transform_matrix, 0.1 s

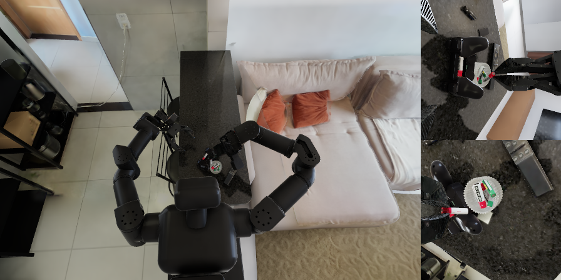R 382 -78 102, 10 39 -92, -45 84 30, 9. L 463 32 81, -52 -71 -47, -83 54 10, 95. Camera -116 -37 1217, 48 -3 -88, -6 -100 0
right matrix: -0.886 -0.453 0.100 0.382 -0.385 0.838 0.386 -0.078 -0.258 0.304 -0.917 0.102; gripper: 0.009
left matrix: -0.182 -0.832 -0.524 0.463 -0.443 0.545 -0.712 0.032 0.878 0.103 -0.468 0.081; gripper: 0.095

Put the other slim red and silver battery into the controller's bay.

right matrix: -0.944 -0.325 0.050 0.390 -0.290 0.896 0.337 -0.075 -0.155 0.304 -0.940 0.103; gripper: 0.000
left matrix: -0.182 -0.832 -0.524 0.463 -0.444 0.545 -0.711 0.032 0.877 0.103 -0.469 0.081
